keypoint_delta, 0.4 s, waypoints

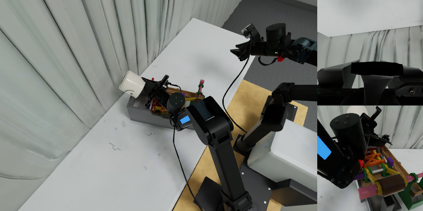R 342 598 658, -59 53 61, -72 -3 -69, 44. L -75 628 508, -73 -24 64, 56 -76 35, 6. Camera 874, -1 86 52, 100 1 0

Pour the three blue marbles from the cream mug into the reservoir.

R500500500497500497503500503 L498502495503493500510485507
